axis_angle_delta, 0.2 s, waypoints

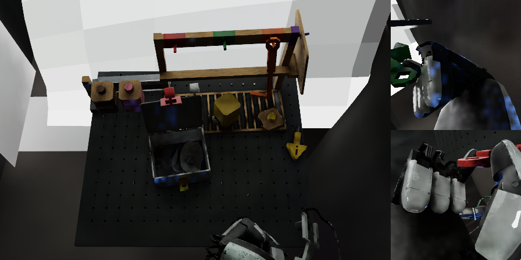R 268 -96 135, 20 5 -98, -19 -98 -9, 17, tips 52 100 73, 53 57 77, 28 80 14, 41 79 -2, 54 79 -14. L 176 -86 -75, 99 -10 3, -10 -99 0, 18, tips 39 -95 72, 39 -51 74, 23 -73 15, 37 -72 0, 53 -72 -12. Camera 147 -12 851, 43 0 -90, -4 -100 -2

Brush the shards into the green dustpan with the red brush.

right position: 0.9 0.1 0.5; rotation: 0.46 0.76 0.46 1.0; gripper: 0.0; thumb: 0.0 0.0 0.0; middle: 0.0 0.0 0.0
left position: -0.8 0.1 0.2; rotation: -0.22 -0.95 -0.23 0.7; gripper: 0.0; thumb: 0.0 0.0 0.0; index: 0.0 0.0 0.0
